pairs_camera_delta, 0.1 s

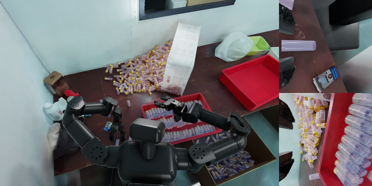R 148 51 1257, -51 -24 82, -80 49 -35, 46. L -168 364 1214, -6 92 38, -99 -9 5, 48. Camera 1234, 0 -57 -82

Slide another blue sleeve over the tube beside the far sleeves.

R: position x=+0 y=+0 z=+0 rotation rx=+0.0 ry=+0.1 rz=+0.0 | L: position x=+1 y=+5 z=+4 rotation rx=+0.0 ry=-0.2 rz=-0.3 grip=-9
